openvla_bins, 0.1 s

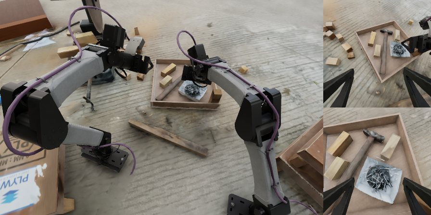R 176 -156 795, 10 -6 99, 98 18 -9, 89. L -84 -191 677, 50 -12 86, 84 31 -44, 89. Camera 701, 1 -57 -82

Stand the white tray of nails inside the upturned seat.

128 128 126 128 128 128 255 128 128 128 128 128 128 255
